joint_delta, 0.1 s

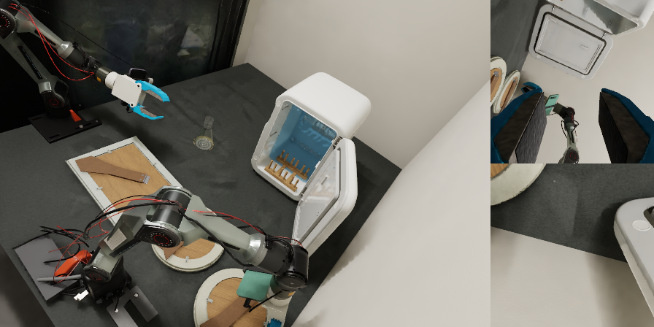R joints -58 112 -91 2 68 -34, 344 -652 69, 23 -17 -96, 77 64 7, 24. L joints 52 64 -20 51 -53 -15, 277 60 227, 54 -84 -1, 36 22 91, 49. Camera -44 -707 863, 52 50 -69, 83 -50 27

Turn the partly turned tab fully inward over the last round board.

R495515530497469492501 L500500500500500500501
